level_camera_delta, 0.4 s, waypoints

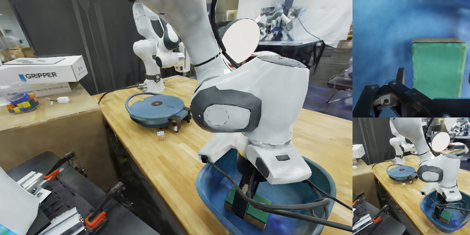R 153 391 246, -1 100 -1, 64 1 77, 88. Camera 423, -3 48 88, 100 6 0

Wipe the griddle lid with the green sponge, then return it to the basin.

R501502498501496500500
